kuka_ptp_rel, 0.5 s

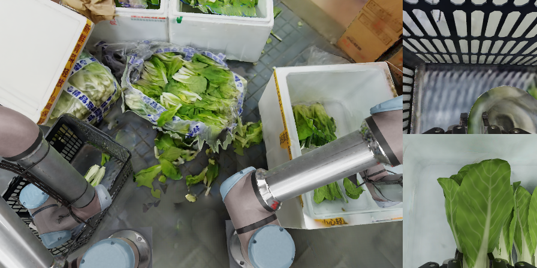R joints 17 -40 112 -159 -101 -72, 237 -682 114, -19 0 -98, -1 100 0, 27. L joints 118 -35 149 -200 -82 61, 160 474 96, -11 8 -99, 54 84 1, 18. Camera 72 3 1272, 31 -7 -95, -8 -100 5

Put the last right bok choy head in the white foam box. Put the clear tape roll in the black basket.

R: PTP_REL {A1 -0.06, A2 0.14, A3 -0.01, A4 -0.12, A5 0.02, A6 -0.08}
R: GRIP(28.9)
L: GRIP(5.3)
